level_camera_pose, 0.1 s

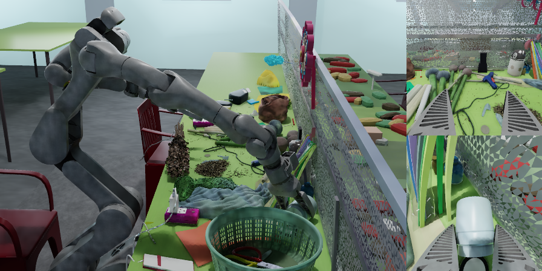R 324 788 1404, 44 86 25, 75 -21 -63, 87. L -4 637 2026, 93 36 -12, -13 1 -99, 119. Camera 827, 0 34 94, 100 0 0
R581697601544586525575479437087 L499659756593536488487501401119

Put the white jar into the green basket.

R580697601544586525575480437045
